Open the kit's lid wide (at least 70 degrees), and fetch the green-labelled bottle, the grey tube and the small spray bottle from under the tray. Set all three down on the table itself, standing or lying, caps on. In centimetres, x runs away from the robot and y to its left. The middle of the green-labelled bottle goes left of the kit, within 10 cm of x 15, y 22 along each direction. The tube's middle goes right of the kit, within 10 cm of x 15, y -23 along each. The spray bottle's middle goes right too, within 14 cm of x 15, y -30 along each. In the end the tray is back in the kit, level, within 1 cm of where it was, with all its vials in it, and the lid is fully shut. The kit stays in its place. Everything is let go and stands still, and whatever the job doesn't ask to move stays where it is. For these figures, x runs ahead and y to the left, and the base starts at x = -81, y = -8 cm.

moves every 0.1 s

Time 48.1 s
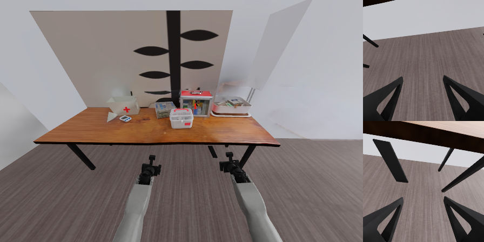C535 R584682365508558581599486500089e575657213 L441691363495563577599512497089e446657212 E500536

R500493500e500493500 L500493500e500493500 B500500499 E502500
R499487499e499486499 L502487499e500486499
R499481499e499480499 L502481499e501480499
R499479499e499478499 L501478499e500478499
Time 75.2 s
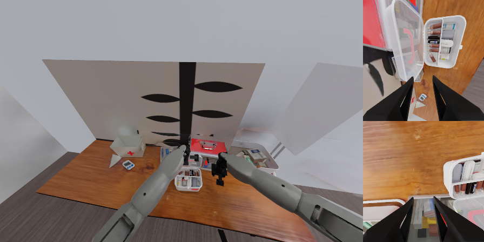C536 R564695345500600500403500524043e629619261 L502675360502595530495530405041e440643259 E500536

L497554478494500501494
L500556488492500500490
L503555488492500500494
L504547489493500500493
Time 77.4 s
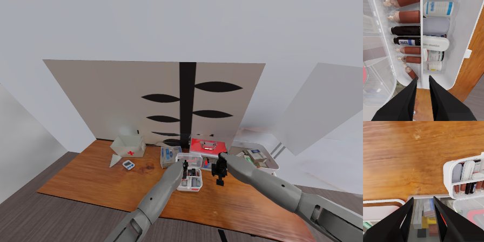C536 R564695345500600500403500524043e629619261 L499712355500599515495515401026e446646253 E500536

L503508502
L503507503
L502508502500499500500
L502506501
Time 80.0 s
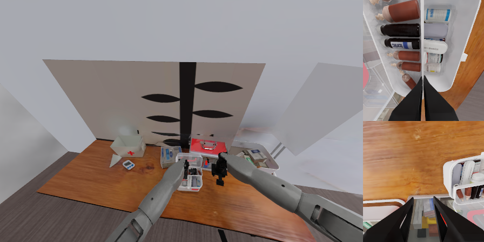C536 R564695345500600500403500524043e629619261 L501709353502599515496515401002e445647252 E500536

Re504493504 L472482471
Re504492504 L459496461
R502496502 L451505453499500501498
R502496502 L449505452
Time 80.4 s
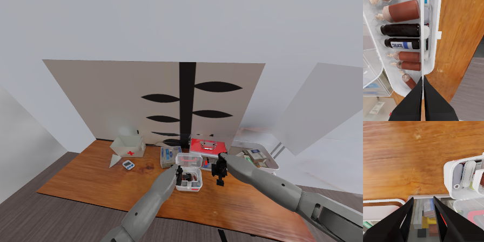C536 R564695346501600500403501524043e629618262 L488707340502599515496516401002e431648239 E500536

L452501454
R499501498 L455500455
R494501500500499500500 L456500456500501501498
R488502501 L455501455e454483458
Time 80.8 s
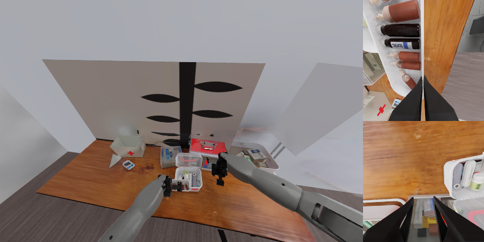C536 R564695346501600500403501524043e629618263 L472706324502599516496516401002e415645223 E500536

R474507504500498500500 L455503454e456480458
R460510505500496500500e474507517 L454504454
R444513506500494500500e464511522 L467521468
R439512508501494501500 L483538479
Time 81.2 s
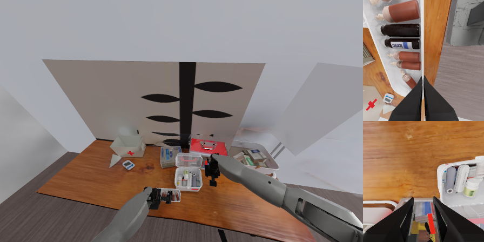C536 R551701347502600499402502519043e620621268 L456712311500599516496516401002e403640210 E500536

R436513510501494501500 L496547490
R438516509501495501500 L502547494
R450519505500494500500 L503539497
R461520502500494501500 L501531499
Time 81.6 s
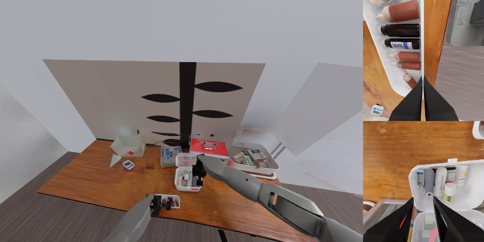C536 R529707350500600500401500512043e603626274 L456730308500599515495515401002e409643208 E500536

R476515502500495500500 L501518501
R490510502 L500510503
R497504502e497495506 L499502504
Re501494505 L499499503
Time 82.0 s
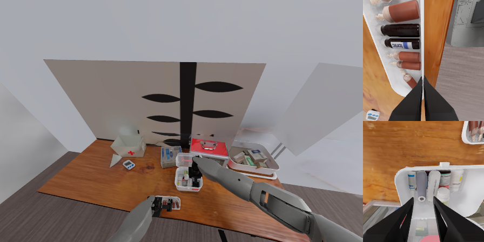C536 R527714351501600500400501507043e601629278 L459737309500599515496515401002e415647209 E500536

R500498503 L500497502
R502497503 L500497502
R501498502 L499498502
L500498501
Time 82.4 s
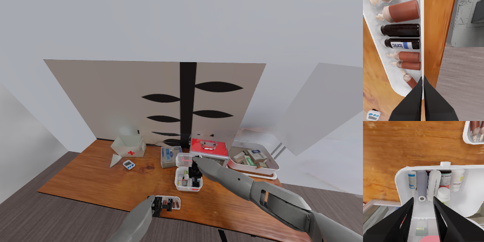C536 R527714352502600500400502507043e601628279 L459737309500599515496515401002e415647209 E500536

hold
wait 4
R501507499 L500503500
R502514499 L499507500
R503525498 L499509500
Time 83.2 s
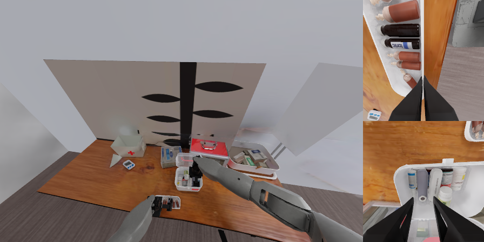C536 R529716353500600501400500509043e601629279 L459738310500599516496516401002e415647209 E500536

R504531496 L499509499
R499525493 L500506500
R499521493 L501504500
R500518497e494498503 L501503501
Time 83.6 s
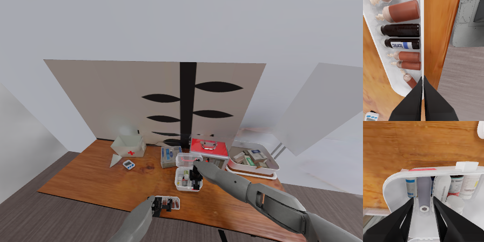C536 R529726352501600500400501509043e598630278 L458740310500599515496515401002e416647209 E500536

R500516498e494497504 L500503500
R501512501 L500503500
R499508502 L500503500
R499507501 L501503500
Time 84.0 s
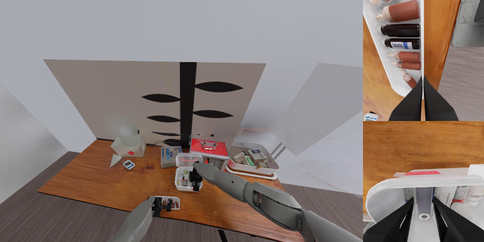C536 R529731352501600500400501508043e596630279 L458741310500599515496515401002e417647209 E500536

R500505499 L501502500
R501506499 L501502499
R502508498 L501502500
R502510497 L501503500
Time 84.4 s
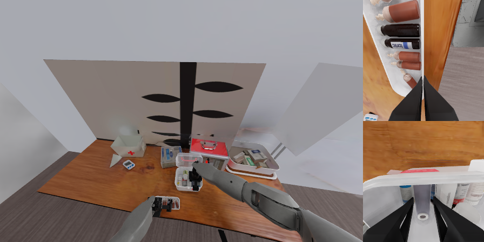C536 R528732353500600501400500509043e594630280 L458742310500599515496515401002e417648210 E500536

R503511496e498497503 L501503499
R504510495499499499460e499497502 L500502499500501500520
R504508495499500499460 L500500500500501500520
R502506494499500500467 L499500500499500500516
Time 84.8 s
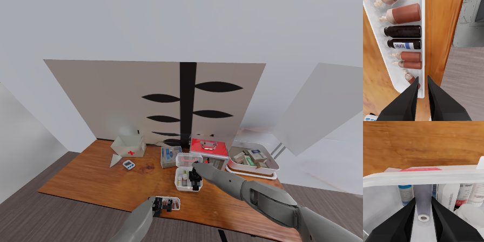C536 R529733354501600501400500508034e594629281 L459742310500599516496516401020e417648210 E500536

R502506494499500500467
R503506494499500500467 L499501498
R502506494 L500501498
R502506494 L500500498
R501506494
R502506494
R502506494
R502506494
R502506493
R502506494
R501506494
R501506493
R502506494
R502506494
R502506494
R502506493
R502506493
R502503494 L500496499
R501501495 L500492499
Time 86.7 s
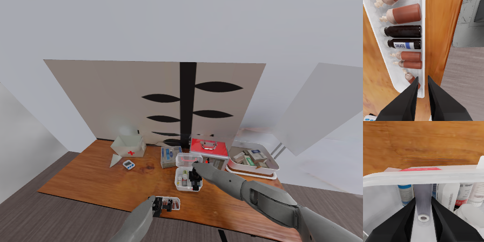C536 R529733354500600501400500508034e594629281 L459742310501599515496515401021e417648210 E500536

R500494498 L499481499
R500487500 L500472499
R500476503 L503465504501509502509
R500467507 L508461511501518504509
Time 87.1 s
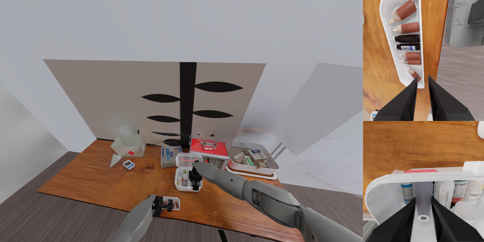C536 R528728353500600499400501508034e596628281 L462732308501599513488513402026e413646210 E500536

R500456507 L512460519501524506515
R501450504 L514459527502524506511
R513456493e535483501 L514461529502524506514
R527466484e544483494 L516463528502525506509
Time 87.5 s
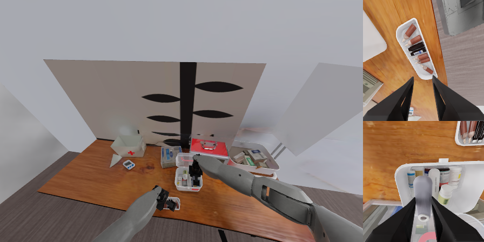C536 R528710352498600500400498507034e606624282 L468719315498599513455510411043e408643222 E500536

R546483476 L518468529502525505512
R557496471 L521471532503525505508
R560504465 L525477537503525505508
R558505462 L529483540503525504500
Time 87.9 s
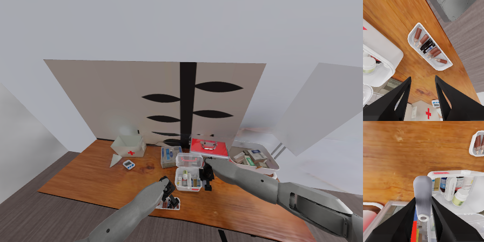C536 R548707342499600500400499508034e624619274 L477711325496599515425507434053e410641236 E500536

R550515466 L535490545504525503500
R545526470 L537494547504524503500
R533544476 L538496548504524503500
R522554480 L538496549504524503500
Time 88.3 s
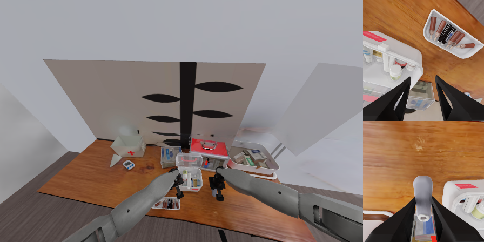C536 R564718333500600501400500508034e635618264 L491711341497598520407505464054e419640252 E500536

R513550486 L538496549504525503500
R507540488 L538495549504524503500
R503525492 L532494542504520503500
R502515496 L526494535503516503500
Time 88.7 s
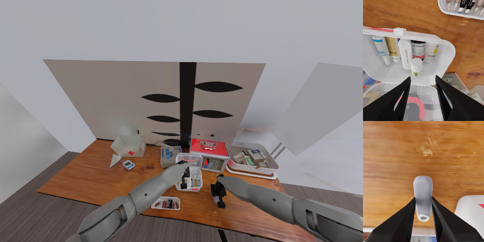C536 R568733329500600499400501508034e632622262 L505711357501597525400502495054e430637267 E500536

R501506499 L517495523502511502500
R499502499 L510497516501507501500e506488519
L504498507501503500500e500491512
L498498505
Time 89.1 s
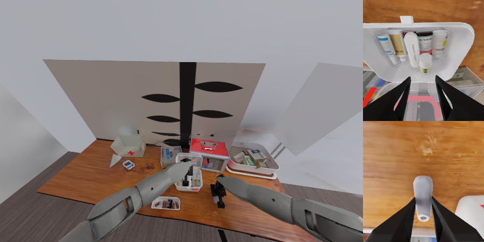C536 R567734329500600500400500508034e632623262 L510711361502597525400500505054e433634273 E500536

L496495506
L497498503
L498497502
L498497502
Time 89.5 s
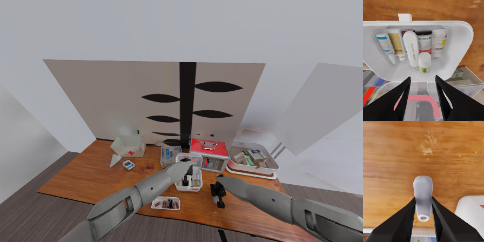C536 R567734329500600500400500508033e632623262 L509711361501597526400500504054e433634273 E500536

L498498502
L499498502
hold
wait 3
R500504499 L500507502
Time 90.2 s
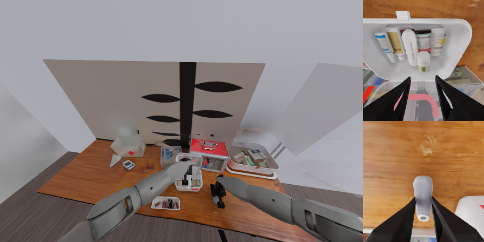C536 R567734329500600500400500508033e631623262 L509711362502597526400501504054e433634273 E500536

R501509499 L500514505499499500500
R500510500 L498522509499498501500
R499508499 L502524509500498500500
R499505499 L505522507
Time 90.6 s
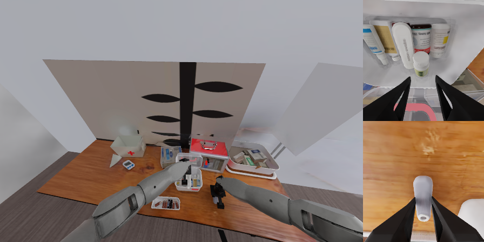C536 R567737329500600500400500508033e630624262 L507719365501597526400501501054e437634275 E500536

R499502500 L504512503
R500502500 L501509503500499501500e506496507
R500503500 L501510504e506495507
R500503500 L500510505
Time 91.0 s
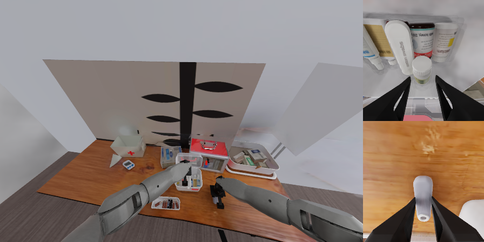C536 R567739329500600500400500508033e629624262 L508724366500597526400500501054e440634276 E500536

R499502499 L501506503
R499501499 L501505502
R500501500 L502505502
R501502500 L501507501
